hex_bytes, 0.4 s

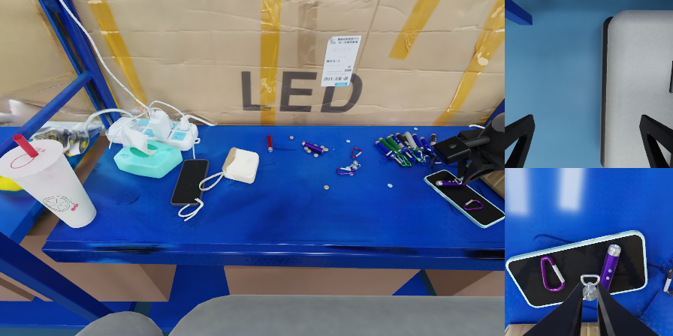R 455 404 363, 1 100 0, -13 0 99, 12. L -228 834 11, 1 96 28, 100 -1 -1, 89. Base. Camera 459, -1 71 70, 100 1 0

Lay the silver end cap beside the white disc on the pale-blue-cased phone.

7D57A285D8048077F3EDE80080080080080080002B8008007FB
